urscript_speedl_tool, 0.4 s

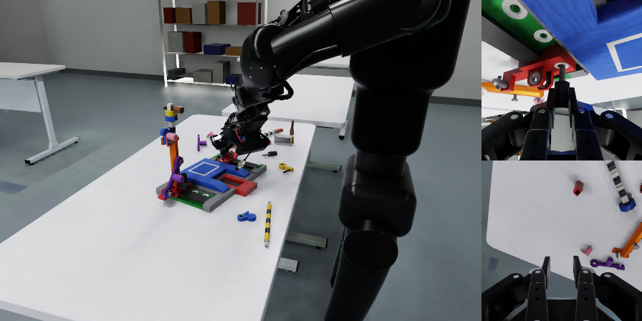R 48 276 1381, -48 88 5, 19 15 -97, 31. L -51 400 1016, -33 71 63, -89 0 -46, 17. Camera 470, 0 40 92, 100 0 0

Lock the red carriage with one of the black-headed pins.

speedl(in_tool([0.000, 0.000, 0.000, 0.00, 0.00, 0.00]), a=5) # right
rq_move(165) # right
speedl(in_tool([0.004, -0.001, 0.004, 0.00, 0.00, 0.00]), a=5) # left
rq_move(255) # left
